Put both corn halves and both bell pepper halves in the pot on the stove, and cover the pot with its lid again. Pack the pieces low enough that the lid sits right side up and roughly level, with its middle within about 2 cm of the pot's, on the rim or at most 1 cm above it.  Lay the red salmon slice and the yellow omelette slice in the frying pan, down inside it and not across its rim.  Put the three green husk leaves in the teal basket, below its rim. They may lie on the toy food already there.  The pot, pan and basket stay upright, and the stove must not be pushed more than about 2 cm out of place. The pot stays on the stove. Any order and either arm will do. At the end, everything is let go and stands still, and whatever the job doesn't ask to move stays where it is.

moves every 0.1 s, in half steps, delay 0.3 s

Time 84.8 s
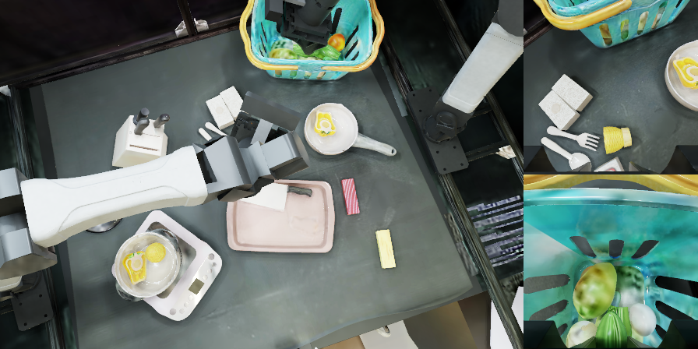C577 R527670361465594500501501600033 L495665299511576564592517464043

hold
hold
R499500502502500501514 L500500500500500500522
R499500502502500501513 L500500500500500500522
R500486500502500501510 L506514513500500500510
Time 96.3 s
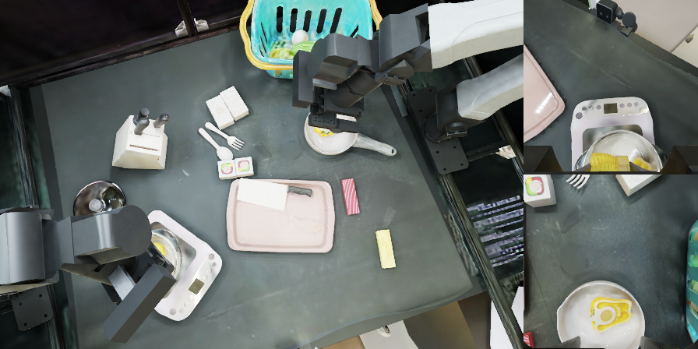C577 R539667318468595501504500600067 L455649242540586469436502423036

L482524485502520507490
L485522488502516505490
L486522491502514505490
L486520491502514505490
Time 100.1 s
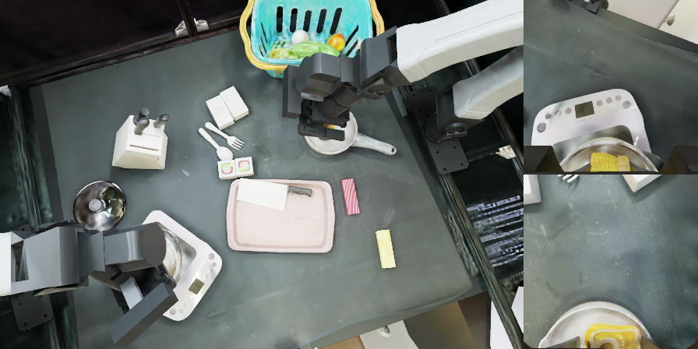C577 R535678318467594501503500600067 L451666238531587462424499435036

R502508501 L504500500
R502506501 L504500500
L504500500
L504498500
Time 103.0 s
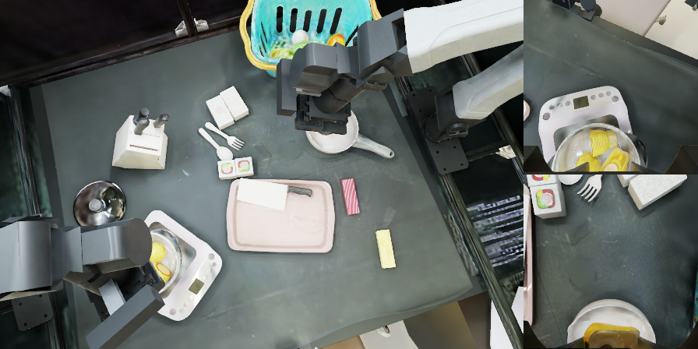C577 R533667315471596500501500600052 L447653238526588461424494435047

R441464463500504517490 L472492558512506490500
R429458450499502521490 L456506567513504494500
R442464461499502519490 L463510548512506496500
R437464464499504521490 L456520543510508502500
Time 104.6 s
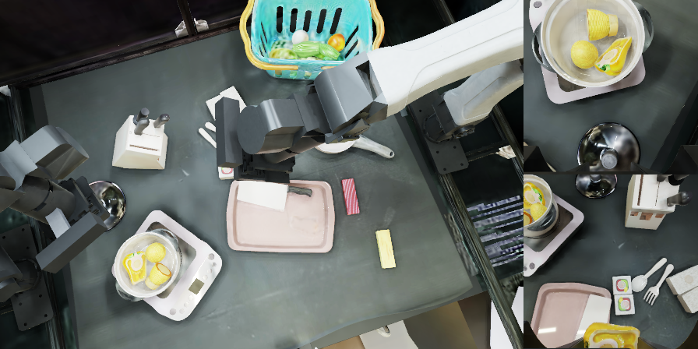C577 R499650288443582496494501600052 L419659267519595475426497433047

R432480453497502520490 L482516521506506500500
R421480443495500524490 L476520523504504501500
R442484455497500518490 L481516516
R443486458498502516490 L487514512
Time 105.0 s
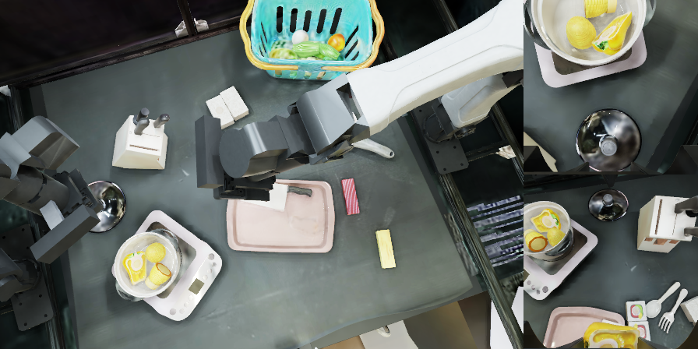C577 R488649280435576494492501600052 L414661272518596478426499433047

R434486454497502518490 L490512509
R419484442495500524490 L490512509
R444488456497500518490 L493510508
R445492458498500516490 L496510505
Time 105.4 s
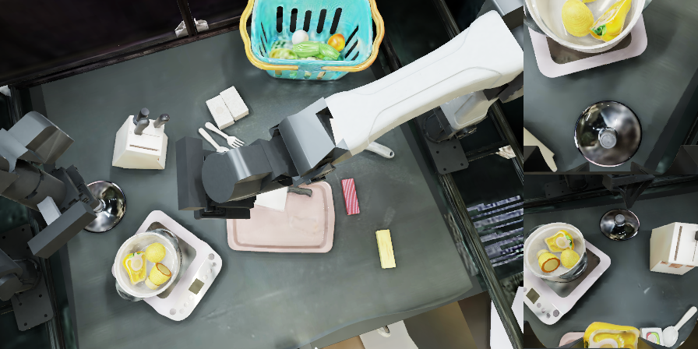C577 R479649272429570493490501600052 L412663274517596479425499434047

R436490453497500518490 L497508503
R421488443498500523490 L497508503
R444490456498500516490 L495508502
R446494456500498517490 L497506503
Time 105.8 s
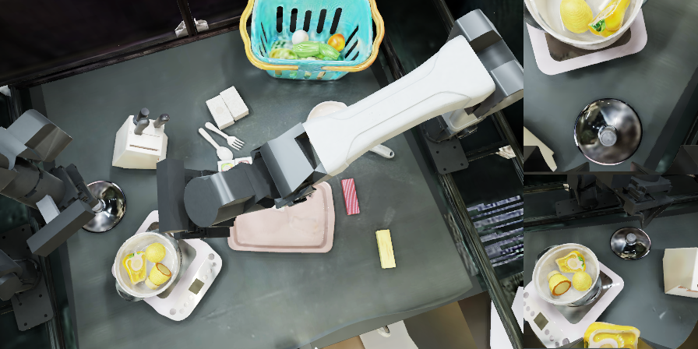C577 R471650266425566491489501599052 L412663274517596479425499434047

R436492453499498521490 L497504501
R429492450500498523490
R437500451501498520490
R446502455503498516490
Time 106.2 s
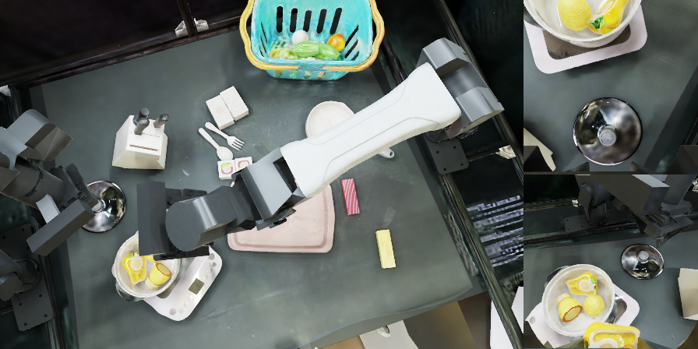C577 R462651258420560490488501599052 L411664275517596478425499434047

R453498461501498515490
R462492471500498513490
R466488477500498513490
R469488480500500513490
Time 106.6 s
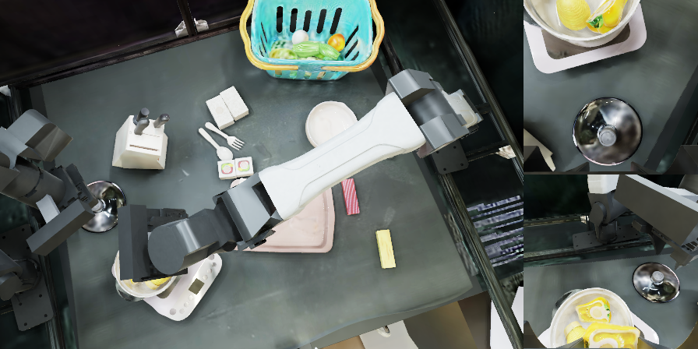C577 R451653250415551488486501599052 L411664275517596478424499435047

R472490479500500513490
R475494480500500511490
R478496479501498509490
R478494479501498509490
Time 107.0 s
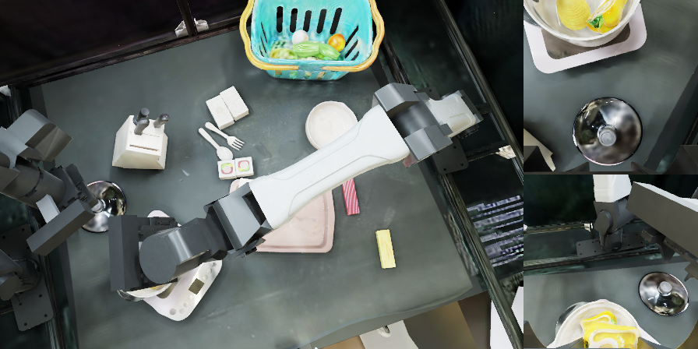C577 R446653247413548487486501599052 L411664275517596478424499435047

R477492481501498509490
R481492482501500509490
R488492487500500506490
R491494490
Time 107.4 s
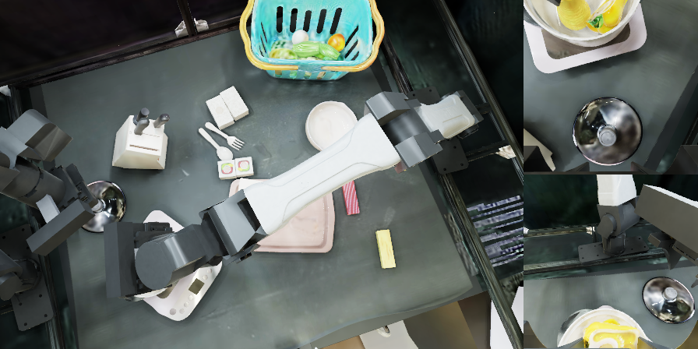C577 R444654245412546487485500599052 L411664275517596478424499435047

R490492492
R492492493
R492494493
R494496493
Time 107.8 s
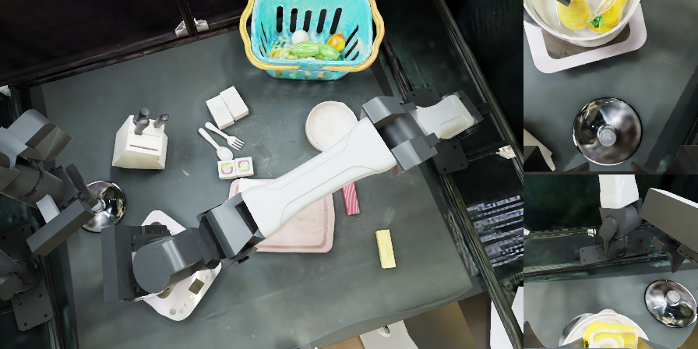C577 R443654244412545486485500599052 L411664275517596478424499435047

R496496494
R499496497
hold
hold
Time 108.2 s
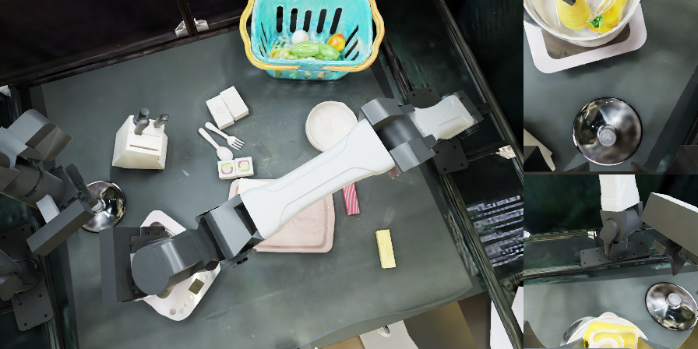C577 R442653243411544486485500599052 L411664275517596478424499435047

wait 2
R497510503
R496520505
R498534506
R501550509
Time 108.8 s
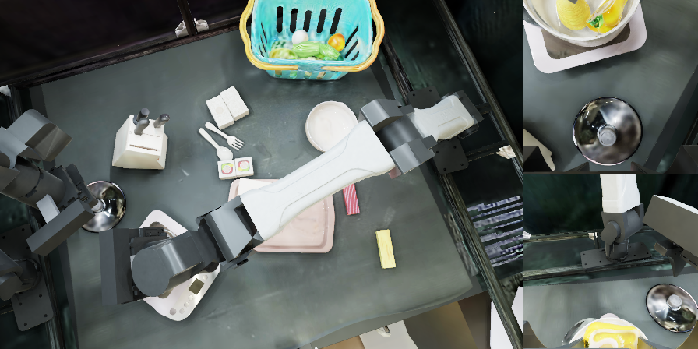C577 R442653243411543486485500599052 L411664275517596478424499435047

R507560511505502491490
R508568512506502489490
R508568512506502489490
R508560512505500491490
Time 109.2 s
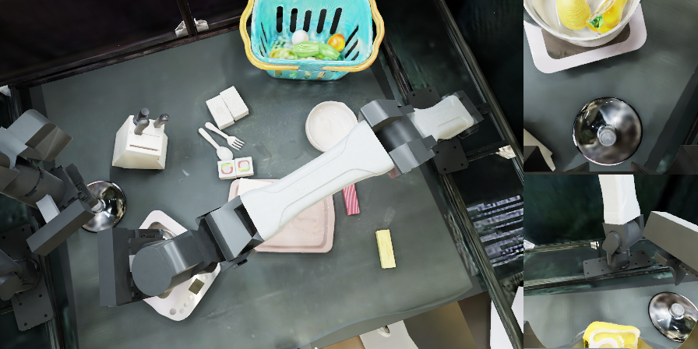C577 R440650242409538485485502599052 L411664275517596478424499435047

R508558512505500491490
R508558512505500491490
R510556512503500491490
R510556512503500491490
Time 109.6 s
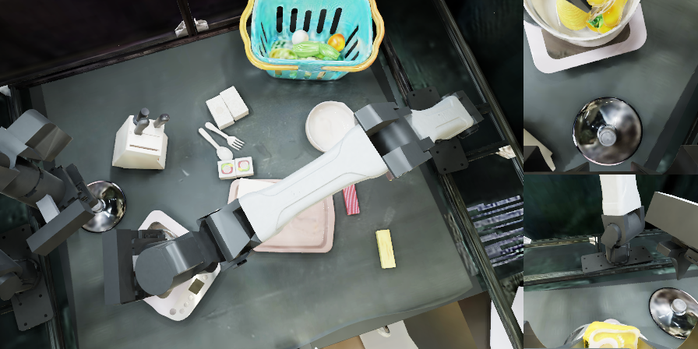C577 R440655242409539486485501599052 L411664275517596478424499435047

R510550512504500489490
R508544512503500491490
R508540512503500491490
R508538512503500491490
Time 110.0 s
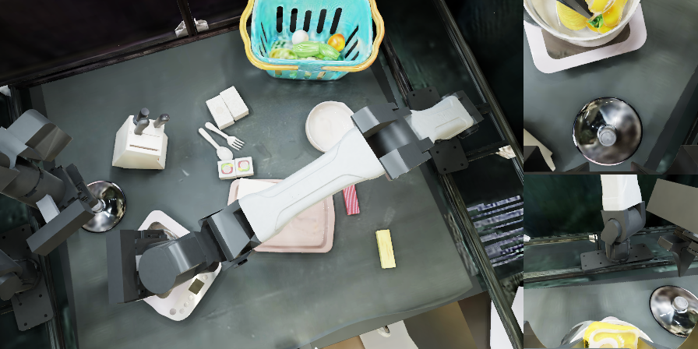C577 R440657242409539486485501599052 L411664275517596478424499435047

R508538512503500491490
R508538512503500491490
R509538510503500491490
R509530505503500493490
R506516502
R502504501
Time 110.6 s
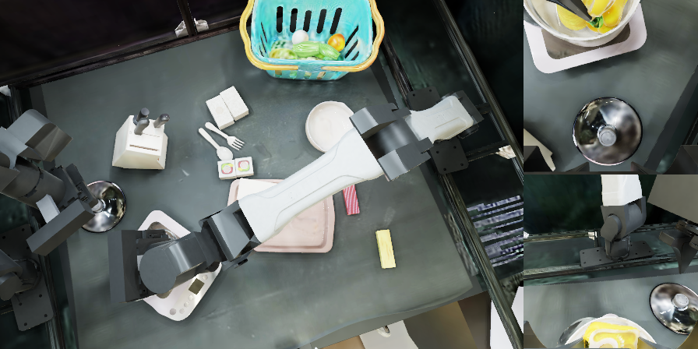C577 R440660243409540486485500599052 L411664275517596478424499435047

hold
R501496498
R501496498
hold
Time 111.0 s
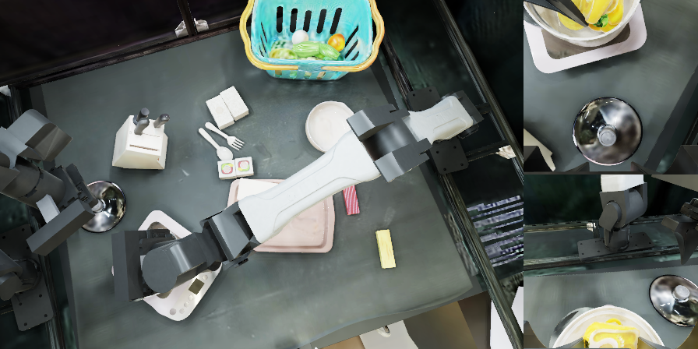C577 R441663243411543487485499599052 L411664275517596478424499435047

R500496500
R500496500
hold
R500496500
hold
R500496500
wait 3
R500496500
R500496500
R498496499499500502514
R498494499499500502512
R498482499499500502508
R498470499
R500446500
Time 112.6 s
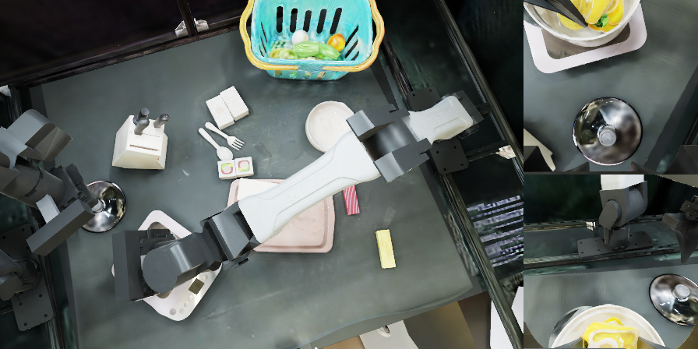C577 R441663243411543487485499599061 L411664275517596478424499435047

R497418497496500505500
R517390496497496509500
R533362491493492512500
R557368496498482510500
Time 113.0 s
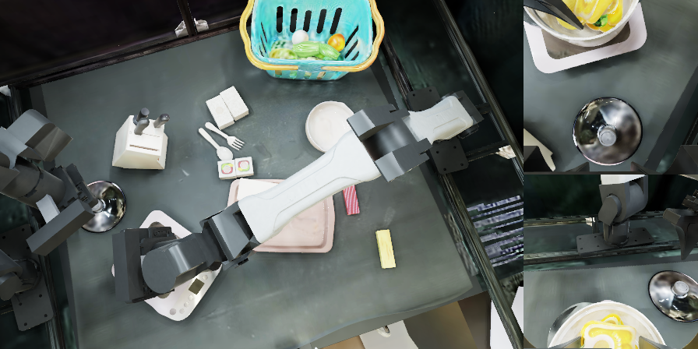C577 R443664244412546488485498599063 L411664275517596478424499435047

R574390496502474507500
R572428490507472503500
R575464487511468500500
R582484486514464497500
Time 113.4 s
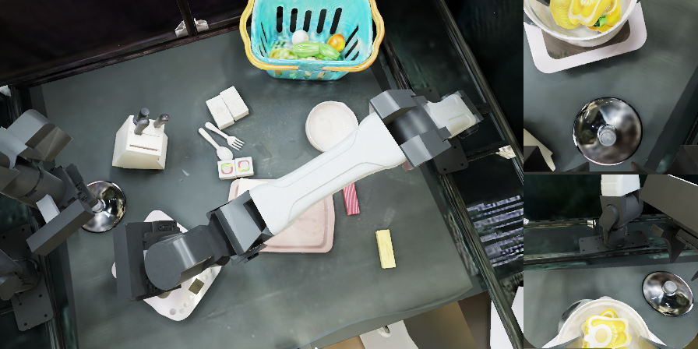C577 R449654246413548485482498598063 L411664275517596478424499435047

R577484488514466497500
R575472487511464500500
R579464489511464500500
R576466490510466502500
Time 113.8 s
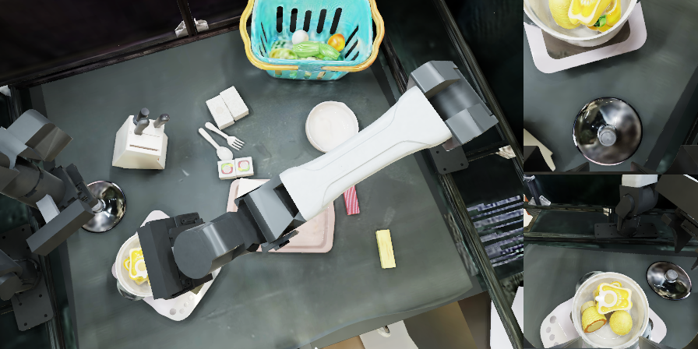C577 R460653247418553478471494595063 L411664275517596478424499435047

R579470489511464500500
R583480490511462498500
R576482490511464500500
R578482491511464500500
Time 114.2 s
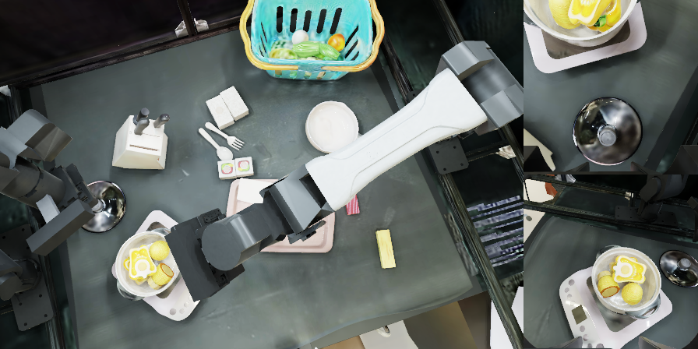C577 R474654248426559469455490588063 L411664275517596478424499435047

R582482492511464498500
R577482493511466500500
R576482492511464500500
R581484494511462498500
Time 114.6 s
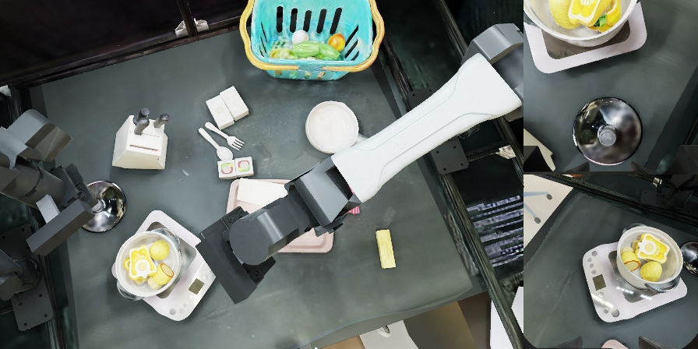C577 R487657248435566462441487579063 L411664275517596478424499435047

R575486494509466499500
R575486494508464501500
R579488495509464499500
R574490496509466499500
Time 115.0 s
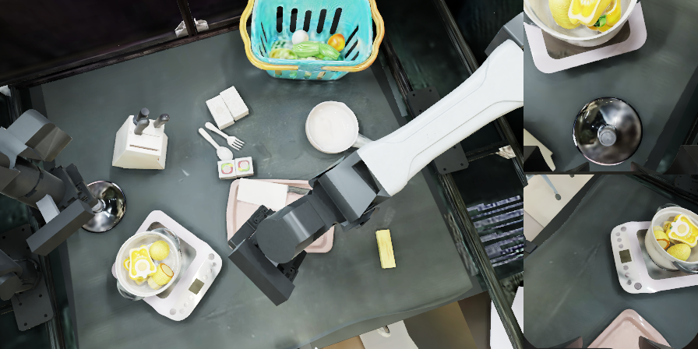C577 R500659249446573458428486568063 L411664275517596478424499435047

R575490494509464499500
R579492495510464497500
R572490495509466499500
R573492493507466498500
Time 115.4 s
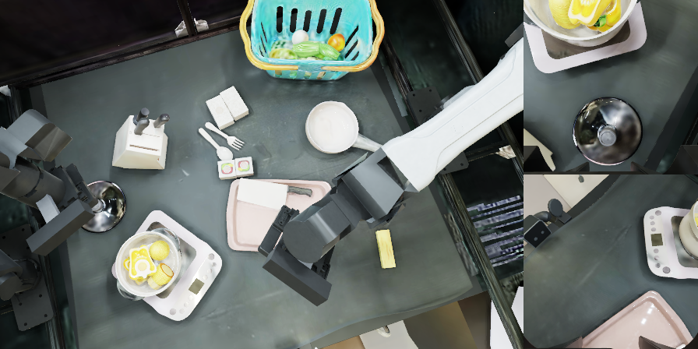C577 R513661250457578455418487555063 L411664275517596478424499435047

R577494494509464499500
R573494497507466498500
R573496497507466498500
R577496501508466496500
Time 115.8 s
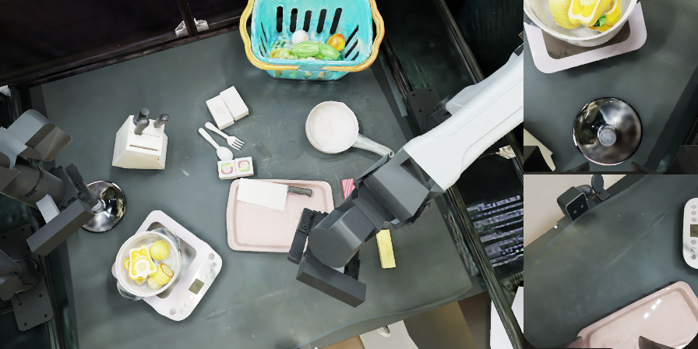C577 R524662251467583455410488543063 L411664275517596478424499435047

R573496499508468496500
R573498497508466496500
R573500497508466496500
R568500500505468498500
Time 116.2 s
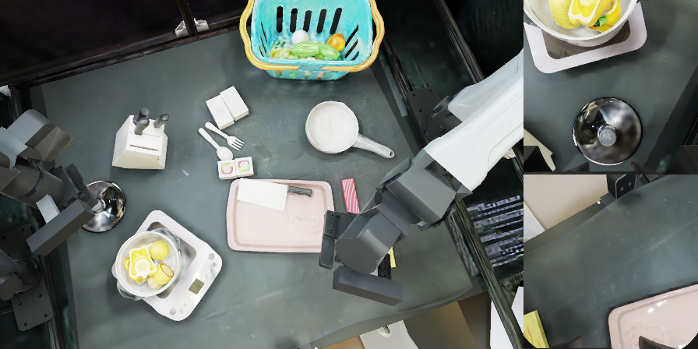C577 R539665253481588457404492525063 L411664275517596478424499435047

R560498499503472497500
R552494498503476499500
R544494495503478499500
R529492496500484500500
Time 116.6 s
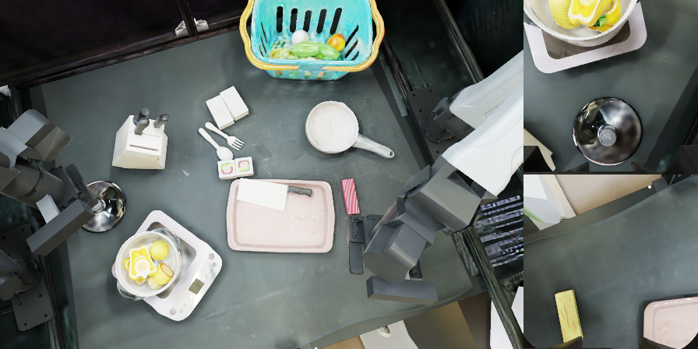C577 R552667254493592461401496510063 L411664275517596478424499435047

R523492496499486502500
R522492498499486502500
R525492496499486502500
R520492497497488501500
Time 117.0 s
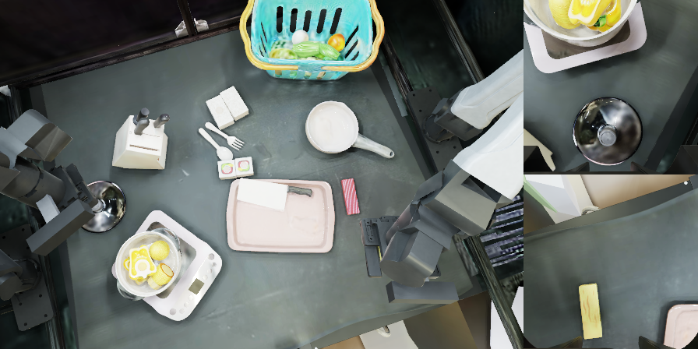C577 R558668254498593464400499501063 L411664275517596478424499435047

R516490497497490501500
R516490497497490501500
R518490496497488501500
R518490496497488501500
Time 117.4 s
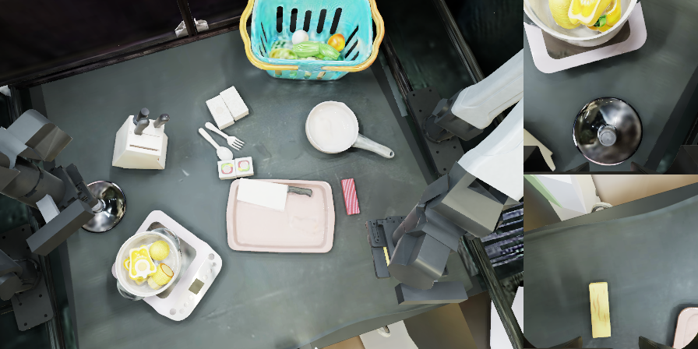C577 R561669254501594465400500497063 L411664275517596478424499435047

R512490496497490501500
R507490494497492503500
R505488493497494503500
R502488494497494503500
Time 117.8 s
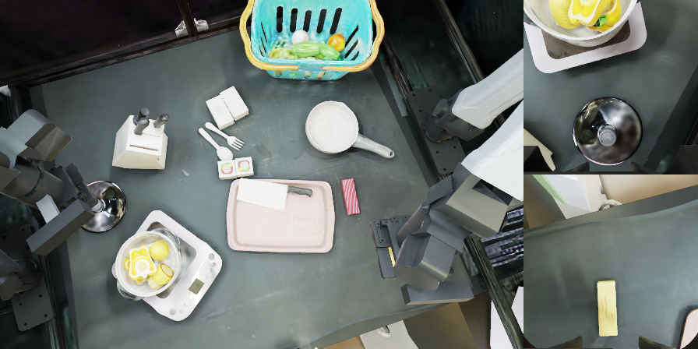C577 R564669255503594466400501494063 L411664275517596478424499435047

R502488494497496503500
R500488494497496503500
R500490494497496503500
R500492496
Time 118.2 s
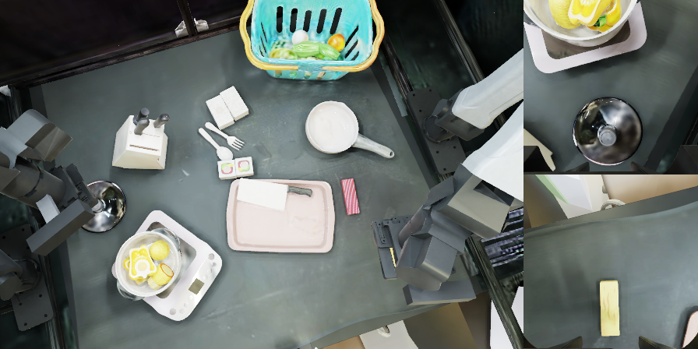C577 R564669255503594467400501493063 L411664275517596478424499435047

R498494495
R497496497
R497496497
R499496497
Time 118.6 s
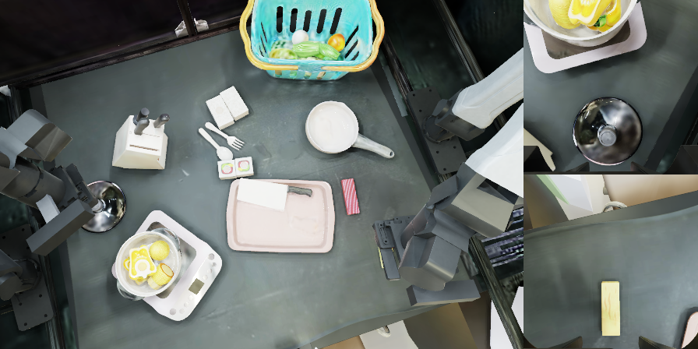C577 R565668254503594466400500492063 L411664275517596478424499435047

R499496497
R497496497
R497496497
R497496497
R497496497
R497496497
R497496497
R497498497
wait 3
R499514491500500500493 L506516496
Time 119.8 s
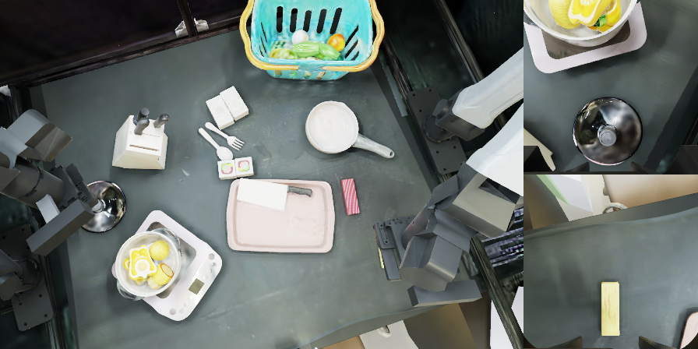C577 R565668254503594466400500491063 L411664275517596478424499435047

R501528485500500500493 L511530489
R502540484500500500487 L510538485
R507554492505500498494 L508540479
R511560504510502495500 L506536483
R516564514513502494500 L502534484494498504500
R518556521514504492500 L499528485494498504500
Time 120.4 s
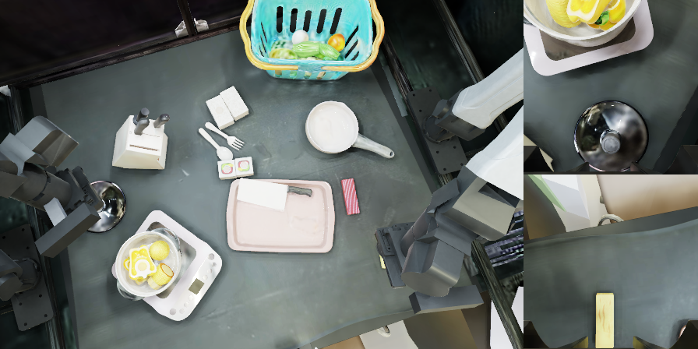C577 R563668250501592461401497490050 L412668275519596480424501435047

R516552525514504492500 L499526487494500504500
R513550522513504494500 L500524487494500504500
R513552522513504494500 L502522488494500504500
R514552525513504494500 L500522489494500504500
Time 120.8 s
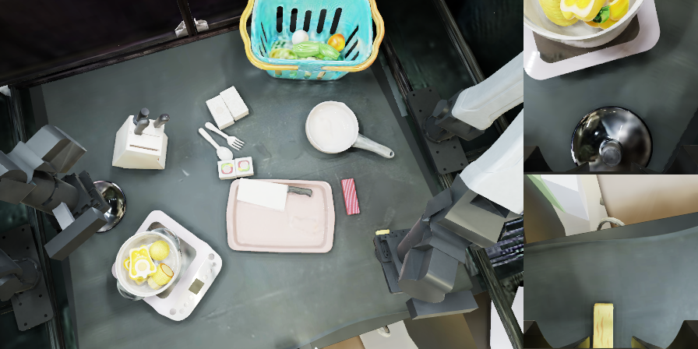C577 R563672248501592461401497489047 L413672274519596481424502435047

R516552525513504494500 L500524489494498504500
R516550525513504494500 L500522489494498504500
R516548527513504494500 L498520489494500504500
R513542528513504494500 L500514489494500504500
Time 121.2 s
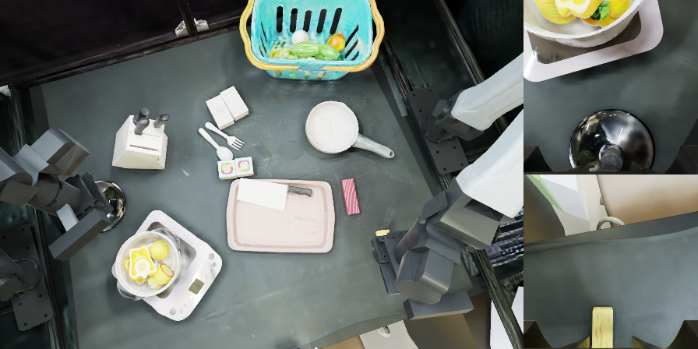C577 R563675247501592461401497489047 L414675274519596481424502435047

R514538526513504494500 L500512489494500504500
R514536526510504495500 L499510491
R514536526510504495500 L499508491
R514536526512504496500 L499508491
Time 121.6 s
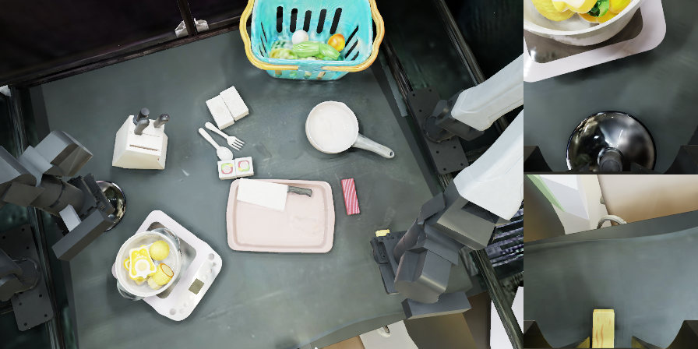C577 R563676247501592461401497489047 L413676273519596481425502434047

R511528521510504495500 L499508491
R504516512507502498500 L500508494
R500506504 L500504496
L501502496
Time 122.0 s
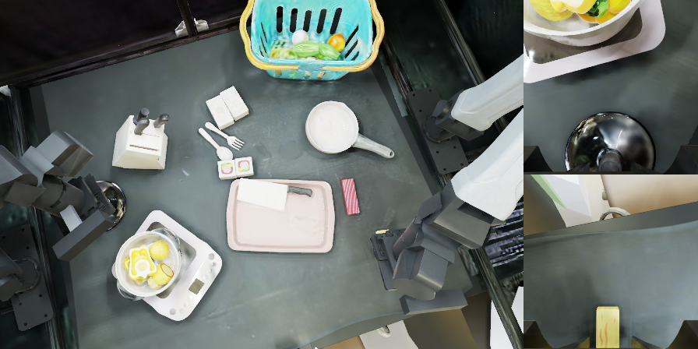C577 R565679249503593463401499490047 L413677273518596480424501434047

hold
hold
hold
hold
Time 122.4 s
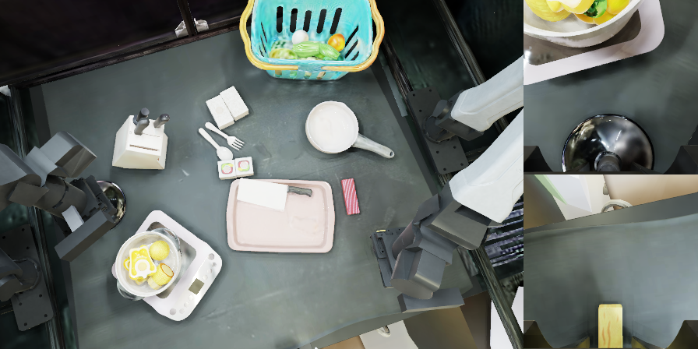C577 R565680250503594465400500491047 L413677272517596479425499434047

R500500500498500499493 L500500500501500498493
R500500500498500499493 L500500500501500498493
R500500500500500500487 L500500500500500500487
R499498502500500500487 L501498503503500499487
R498498499500500500487 L501498503503500499487
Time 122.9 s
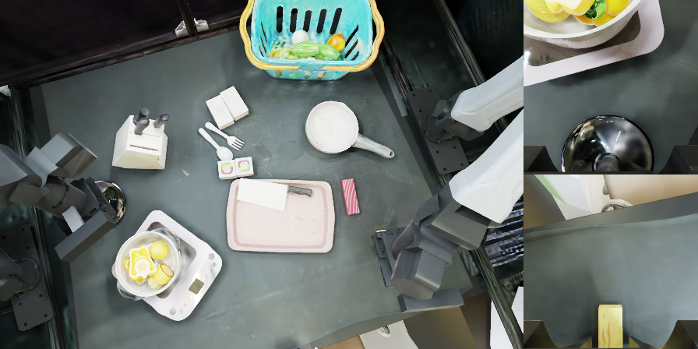C577 R565681250503594465400500491039 L413677272517596478425499434040

R500498500500500500487 L499498502502500501487
R498498499500500500493 L499498502502500501493
R498498499500500500487 L499498502502500501488
R498486499500500500493 L499486502502500501493
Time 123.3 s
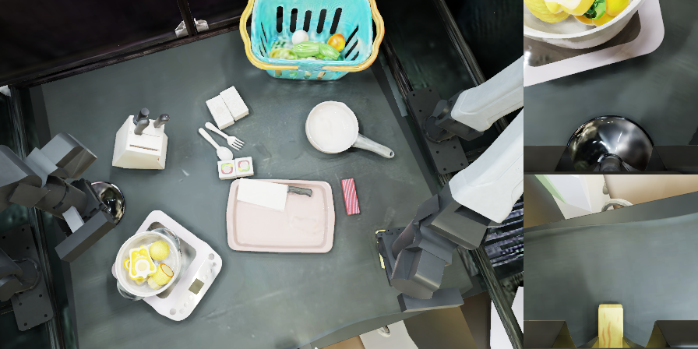C577 R565681250503594465400500491024 L414678272518596479425499434024

R497474497498500499493 L499474502502500501493
R496450494497500501493 L503452503503500499493
R490430488495500502490 L511434511506500496490
R472410496487500506490 L530416511509506493490
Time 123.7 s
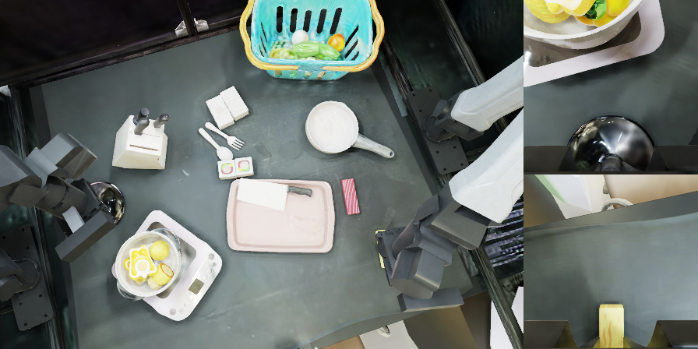C577 R565681251503594466400500491022 L413677271517596478425498434022

R458398510482500508490 L541406505509510493490
R451418535484500509490 L546412496509518493490
R449442545485498507490 L547420494509522493490
R453462553487496506490 L545426489507526494490
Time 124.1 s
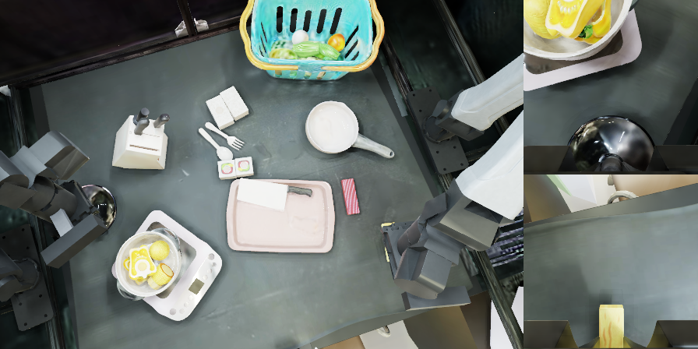C577 R566674255505595471400503492022 L413669269515596476423495436022

R468474539490492503490 L534444495507518494490
R474484548493490502490 L536446494507520494490
R476490559494492500490 L539444487504524495490
R470492574494494500490 L547436483505528493490
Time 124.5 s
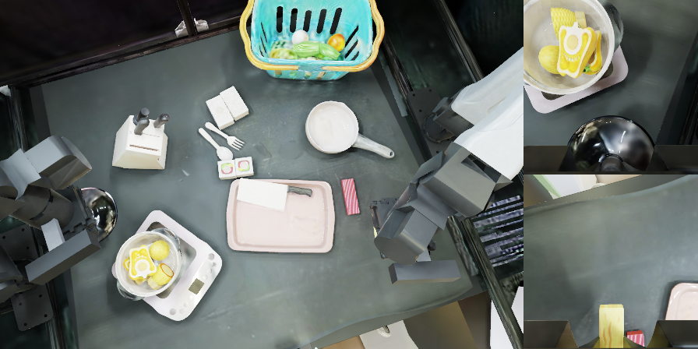C577 R558666264501595467400500496022 L418658265512596475415497447022

R479492552493492502490 L541452492505522493490
R477492549493490502490 L543462486504522495490
R477492557493490502490 L547464477503526499490
R469492572495492502490 L556460470503530497490
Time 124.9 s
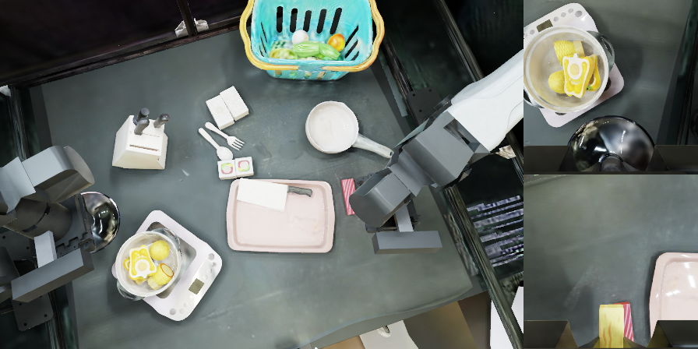C577 R554666273502595468400501498022 L422651262510596474410498456022

R477490551494490504490 L546466481503520497490
R476490549492488505490 L544476478501518496490
R471488555492490505490 L548482473501520498490
R462488567492492505490 L556484465501526498490
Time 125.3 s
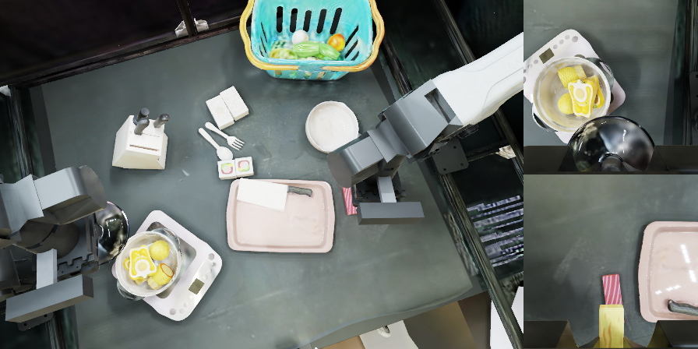C577 R549666286502595468400502499022 L430646256507596473404499472022

R468488546493490506490 L545486476501518498490
R460488545493488508490 L541490481501516498490
R453486551493490508490 L541492481501516496490
R445486567492494510490 L545494476501518496490
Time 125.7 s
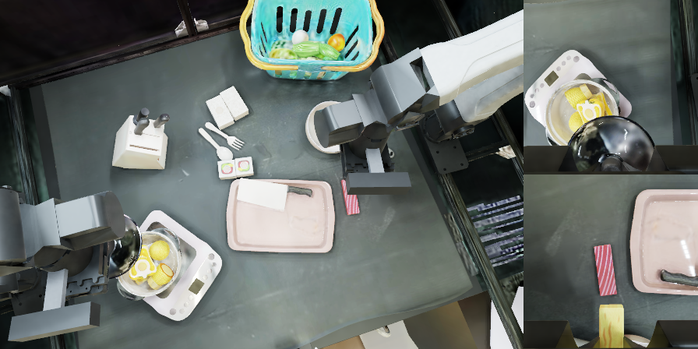C577 R546666296503595468400503500022 L435645251504596473401499483022

R454486543494492511490 L535492485501514496490
R458492538494490511490 L539494487502514494490
R461498537495490509490 L544496484502516494490
R466498534495494507490 L541496487502514494490
